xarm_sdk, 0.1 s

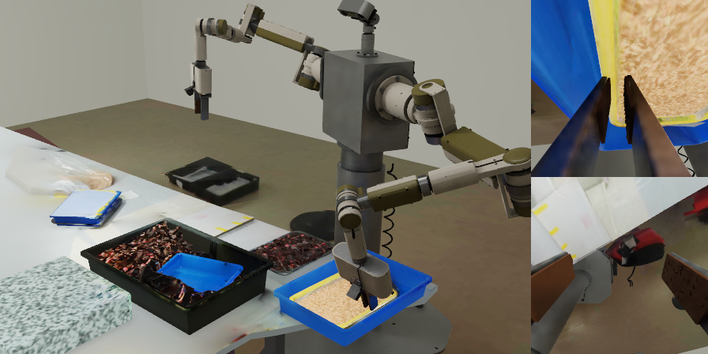R 436 -378 341, 2 0 -100, -2 -100 0, 84. L 240 514 48, -35 -21 -91, 39 -92 7, 12. Camera 940 1678 870, -32 -88 -34, -94 34 0
right.set_servo_cartesian([435.5, -377.8, 341.5, -180.0, -1.0, -0.9])
right.set_gripper_position(850)
left.set_servo_cartesian([240.1, 514.3, 47.6, 175.7, 23.8, 21.1])
left.set_gripper_position(118)

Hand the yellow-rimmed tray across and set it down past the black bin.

right.set_servo_cartesian([435.5, -377.8, 341.5, -180.0, -1.1, -1.0])
left.set_servo_cartesian([239.2, 515.2, 48.0, 175.2, 24.0, 20.8])
left.set_gripper_position(0)
